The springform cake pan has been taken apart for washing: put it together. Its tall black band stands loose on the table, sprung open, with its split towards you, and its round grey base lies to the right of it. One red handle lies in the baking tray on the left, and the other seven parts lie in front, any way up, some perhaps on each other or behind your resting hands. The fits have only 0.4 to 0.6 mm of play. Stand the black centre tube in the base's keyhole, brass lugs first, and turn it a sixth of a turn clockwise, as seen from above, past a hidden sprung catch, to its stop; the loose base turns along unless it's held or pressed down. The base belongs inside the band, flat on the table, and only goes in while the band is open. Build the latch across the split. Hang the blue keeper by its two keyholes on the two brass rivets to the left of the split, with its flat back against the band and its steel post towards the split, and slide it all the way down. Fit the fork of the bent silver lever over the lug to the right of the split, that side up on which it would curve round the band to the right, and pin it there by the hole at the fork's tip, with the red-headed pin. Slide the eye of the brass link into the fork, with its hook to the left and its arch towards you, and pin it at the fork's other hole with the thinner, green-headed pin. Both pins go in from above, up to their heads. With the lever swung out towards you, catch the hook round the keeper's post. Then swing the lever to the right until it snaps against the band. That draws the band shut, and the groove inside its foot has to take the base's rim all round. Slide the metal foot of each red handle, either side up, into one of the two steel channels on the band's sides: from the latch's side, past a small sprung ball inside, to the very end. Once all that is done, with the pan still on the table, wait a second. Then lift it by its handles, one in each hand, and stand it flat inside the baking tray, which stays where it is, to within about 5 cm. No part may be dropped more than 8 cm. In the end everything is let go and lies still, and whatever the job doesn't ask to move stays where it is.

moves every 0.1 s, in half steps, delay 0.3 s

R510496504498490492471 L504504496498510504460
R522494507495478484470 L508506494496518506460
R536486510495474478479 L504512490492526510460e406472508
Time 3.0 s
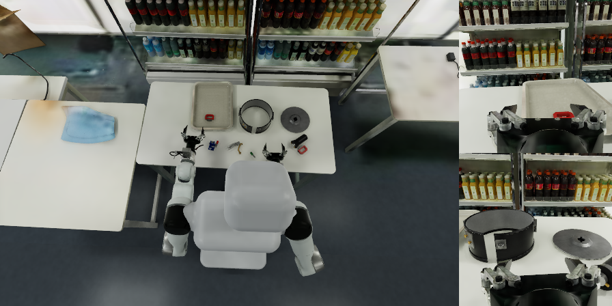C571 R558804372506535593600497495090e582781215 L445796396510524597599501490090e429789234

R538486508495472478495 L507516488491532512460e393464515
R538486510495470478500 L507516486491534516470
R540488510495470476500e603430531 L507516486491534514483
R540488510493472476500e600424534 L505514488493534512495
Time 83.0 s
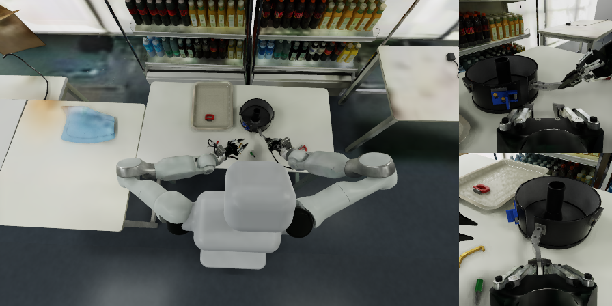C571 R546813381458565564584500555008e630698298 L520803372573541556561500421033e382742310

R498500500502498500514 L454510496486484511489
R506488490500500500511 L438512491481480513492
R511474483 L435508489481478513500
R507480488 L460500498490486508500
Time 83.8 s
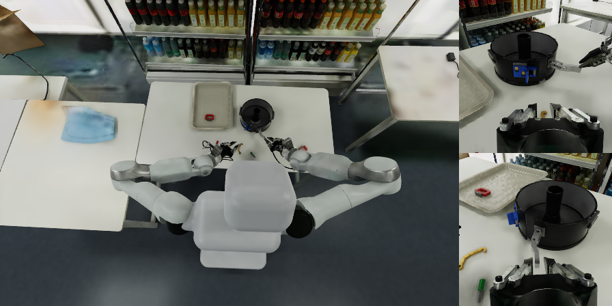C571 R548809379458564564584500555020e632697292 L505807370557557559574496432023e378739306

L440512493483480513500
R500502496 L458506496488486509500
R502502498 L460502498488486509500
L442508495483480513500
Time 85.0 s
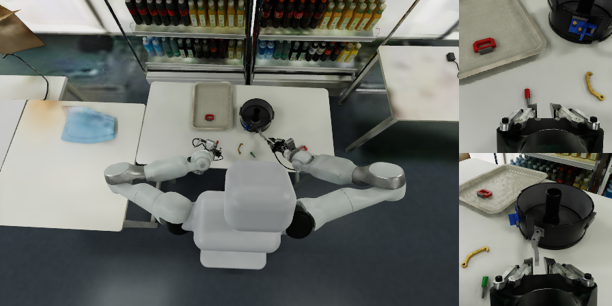C571 R549806377458564564584500555020e634696287 L478813366524582552592498461023e375736303

L480500503496494504500
L482500501496494504500
L482502501496494504500
L486500503
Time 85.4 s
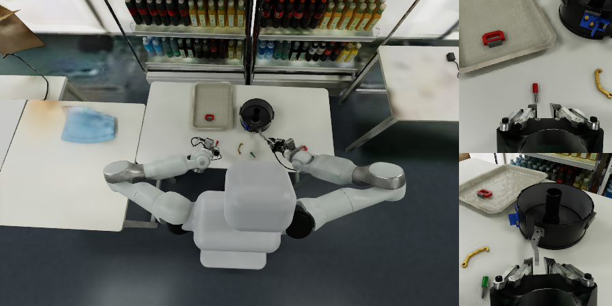C571 R549806377458564564584500555020e634696287 L475814366519585549594499465023e375734304

L494498502
L496498502e500490506
L498498502e500490506
hold
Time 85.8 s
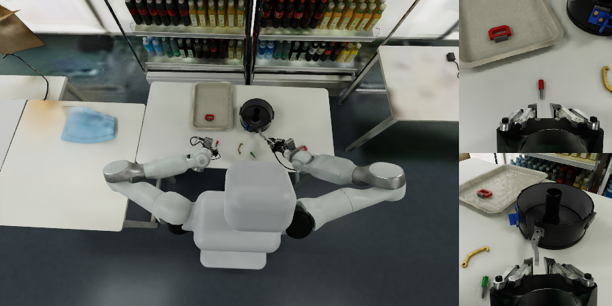C571 R549806377458564564584500555020e634696287 L472814366516586548595500468023e375733305

hold
hold
L503512516
L507524526
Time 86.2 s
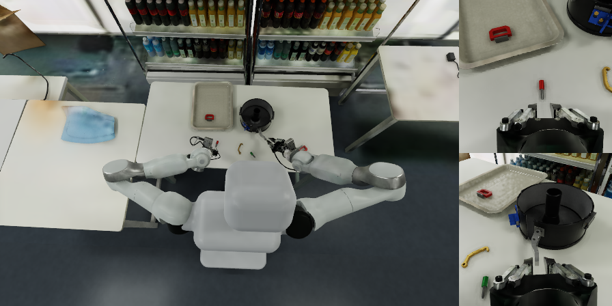C571 R549806377458564564584500555020e634696287 L472814366516586548595501468023e375732305

L509522524
L507522516
L507522514
L507522512
L506518508
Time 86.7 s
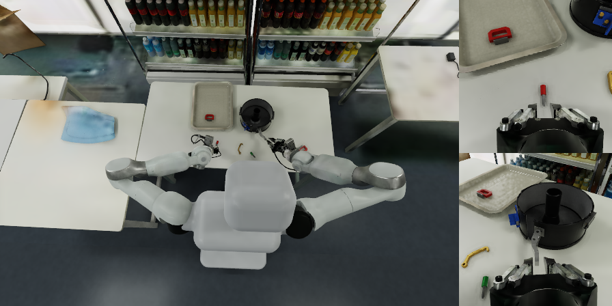C571 R549806377458564564584500555020e634696287 L473817371516586549595501468023e377734307

L504516506e507496514
L504516506e507494514
L504512508
L504512508
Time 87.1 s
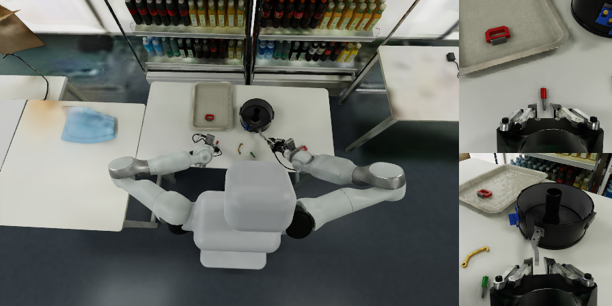C571 R549806377458564564584500555020e634696287 L474821373516586548595501469023e379735309

L504508506
L502506502500498500478
L504502498500498500478
L502502498498500500487
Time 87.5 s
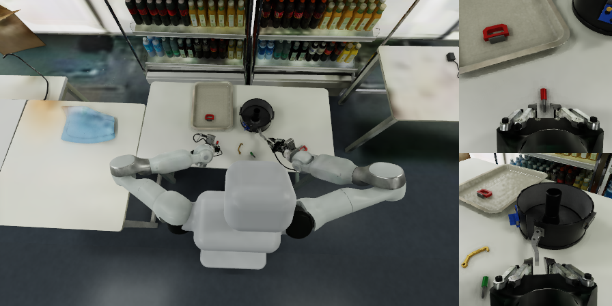C571 R549806377458564564584500555020e634696287 L474823374515586548595501468023e380735311

L502502498
L502502498
L502502498
L502502498
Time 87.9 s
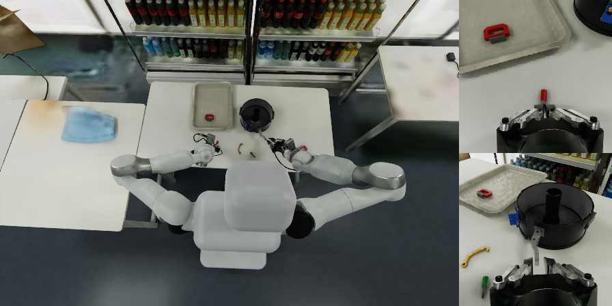C571 R549806377458564564584500555020e634696287 L474823375515586548595501469006e380735311

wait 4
R484486493490504508507 L502476498
R467472487483510517507 L502452498
R453452488481512523505 L516428503514508493496
R449450484479512525500 L530420505524516489496
R449448486481512525500 L544436490525520487496
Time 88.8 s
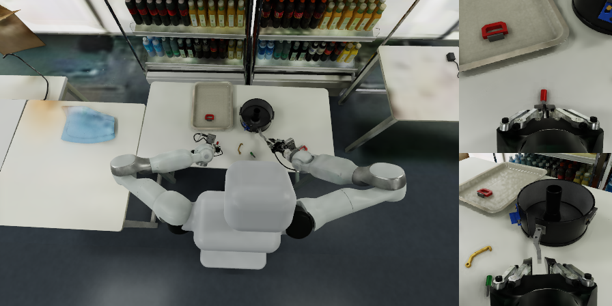C571 R548806375457566562585506552023e634696286 L475822373515587546595500469005e380734311

R449448486481514525500 L550446490529522487496
R449448484479514525500 L549458482527524487496
R449450484479512525500 L547462480527524487496
R451450486479512525500 L545460484527524487496
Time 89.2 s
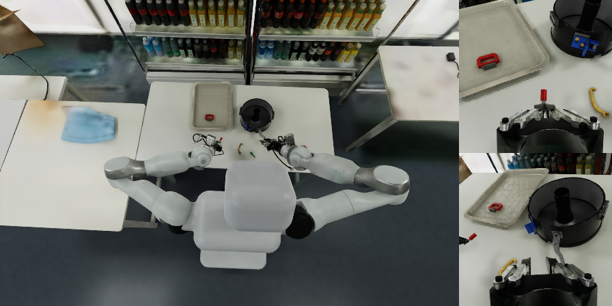C571 R538797372451568555587529540026e635695284 L482808374528577558591499458005e376731307

R451450486479514525500 L547462482525522487496
R451450486479514525500 L545460484527522487496
R451452484479512525500 L547462482527524487496
R457456486481510523500 L543464484525522487496
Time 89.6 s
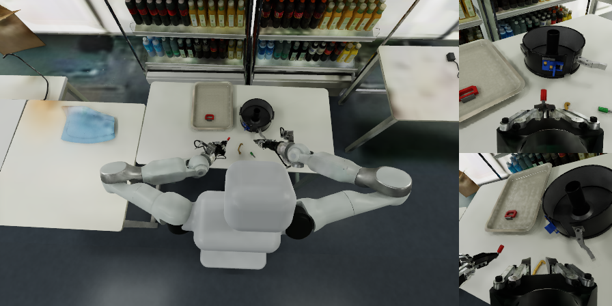C571 R528787368444567549583551524026e635694283 L492799371545561565582501442005e373730302

R459460486483510519500 L545462486525522487496
R476478493492506510500 L530474493520516491496
R490490498 L514486495512508495496e498510490
L510490498508506496496e500510490
